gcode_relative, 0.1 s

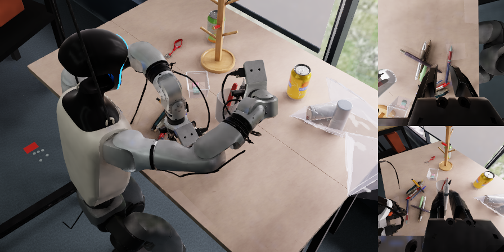R 378 -112 243, 36 78 -51, 91 -42 -1, 10. L 199 -61 76, 2 -14 -99, -99 12 -3, 23. Camera -222 -687 1069, 37 52 -77, 81 -58 0

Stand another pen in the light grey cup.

T1 G91 G1 X0.2 Y0.3 Z-0.6 A0.0 B0.0 C0.0 S0.0
T2 G91 G1 X-3.6 Y-0.8 Z-3.2 A1.2 B0.2 C-0.6 S23.7
